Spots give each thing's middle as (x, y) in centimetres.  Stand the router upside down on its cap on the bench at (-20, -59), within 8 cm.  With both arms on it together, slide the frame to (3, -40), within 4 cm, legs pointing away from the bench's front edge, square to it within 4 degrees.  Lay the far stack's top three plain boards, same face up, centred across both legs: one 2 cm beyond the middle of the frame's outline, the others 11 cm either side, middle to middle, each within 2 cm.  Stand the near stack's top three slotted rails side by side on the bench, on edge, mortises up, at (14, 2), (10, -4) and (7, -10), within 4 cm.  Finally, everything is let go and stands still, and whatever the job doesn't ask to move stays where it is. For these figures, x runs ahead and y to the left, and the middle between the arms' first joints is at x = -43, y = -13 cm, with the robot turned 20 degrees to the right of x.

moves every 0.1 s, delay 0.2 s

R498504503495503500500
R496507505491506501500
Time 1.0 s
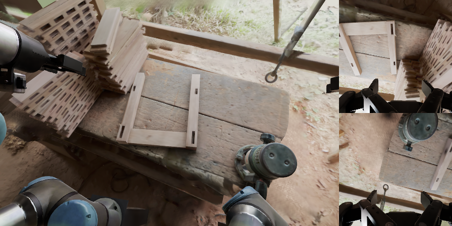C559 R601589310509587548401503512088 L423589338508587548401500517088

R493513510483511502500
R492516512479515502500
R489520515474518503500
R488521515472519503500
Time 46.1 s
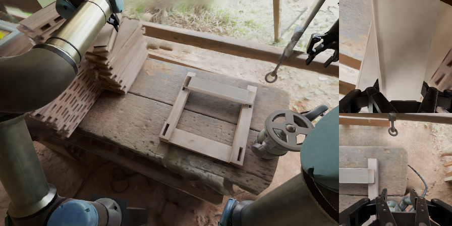C559 R625617360500600500593500462050 L415626451501594533400500503077

L558487467501513500490
L565496463500517500490
L564498463501518500490
L562504461501522500490
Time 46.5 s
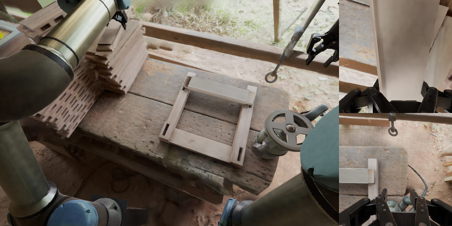C559 R625617360500600500593500462050 L433620441505594533401500516077

L561508459501524499490
L559513458500528499490
L558516458500530499490
L557519458501532500490
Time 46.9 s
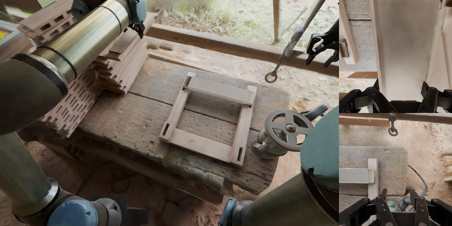C559 R625617360500600500593500462050 L455623426515594530410500544077

L556520457501532500490
L556520457501533500490
L556520457500533499490
L557520457500533499490
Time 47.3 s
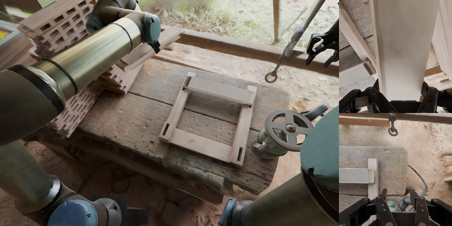C559 R625617360500600500593500462050 L476631410525594522435500576077

L556520457500532500490
L556520457501532500490
L555521456501532500490
L556523456500532499490
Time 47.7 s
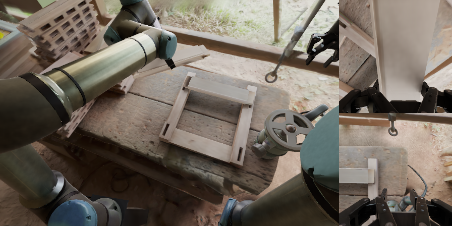C559 R625617360500600500593500462050 L497639394532594509471501596077

L556523457500532499490
L554528459500530500490
L553533461500527500490
L549542467500520500490
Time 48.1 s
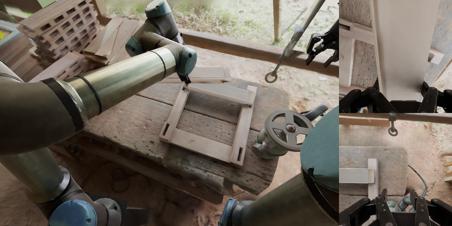C559 R625617360500600500593500462050 L517647378534594496512500599077

L547548471500515499490
L539551479500508500490
L534550483500504500490
L524539490
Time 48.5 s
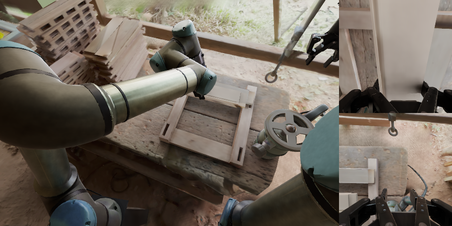C559 R625617360500600500593500462050 L535663366532594487536500593077

L518529492
L509513497
L504506498
hold
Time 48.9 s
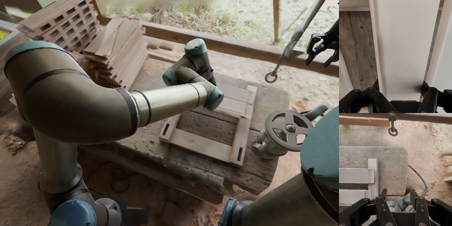C559 R625617360500600500593500462050 L544678362531594487538500592077

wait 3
L500504500
L500509500
L500513500
L500512500
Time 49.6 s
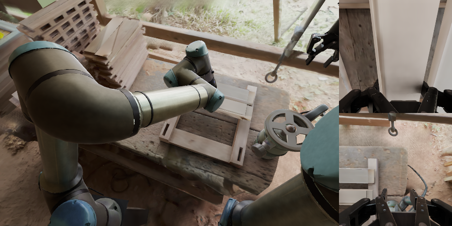C559 R625617360500600500593500462050 L544679362532594487538500592077

L500508500500500500514
L500504500500500500511
L500501500500500500511
L500501500500500500508
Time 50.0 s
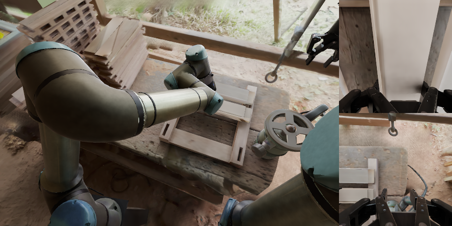C559 R625617360500600500593500462050 L544682362532594487538500592078

hold
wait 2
L496489501
L492478503
L485460507500498500500
